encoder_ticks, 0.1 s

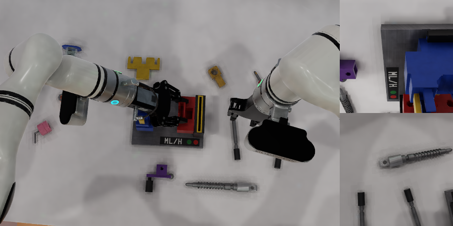R joints 54 101 -109 -70 -125 -93 53, 363 -127 105, 2 12 -99, 22 97 12, 34. L joints -53 -115 78 31 113 75 96, 379 -2 81, -2 -71 -70, 100 -2 -1, 33. Camera 158 9 917, 25 1 -97, 4 -100 0
2664,3198,813,1257,621,989,2652,34,1441,739,2936,2402,3337,2899,3143,33

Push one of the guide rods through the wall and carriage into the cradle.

2779,3214,760,1357,633,964,2489,33,1441,739,2936,2402,3337,2898,3143,21
